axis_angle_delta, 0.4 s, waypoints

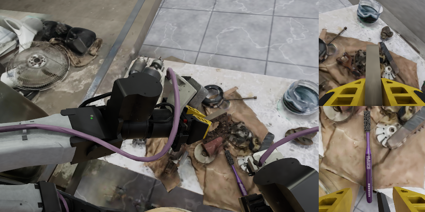R 174 -130 102, 34 22 -91, 55 -83 0, 44. L 282 11 147, 46 -72 -52, -66 -67 34, 15. Camera 95 -23 561, 42 30 -86, 33 -93 -16

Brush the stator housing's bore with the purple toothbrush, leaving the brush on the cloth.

right position: 0.1 0.4 -2.0; rotation: 0.91 0.08 -0.40 0.4; gripper: 3.7
left gripper: 0.0
